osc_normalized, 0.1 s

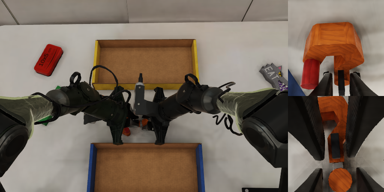R 269 0 21, 1 50 -87, 100 0 1, 32. L 266 39 42, 1 -54 -84, 100 2 0, 18. Camera -9 -11 857, 40 2 -92, 0 -100 -2

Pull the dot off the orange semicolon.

[-0.003, -0.040, 0.075, 0.000, 0.000, 0.000, 0.36, -0.006, 0.044, 0.073, 0.002, 0.000, -0.004, 0.63]
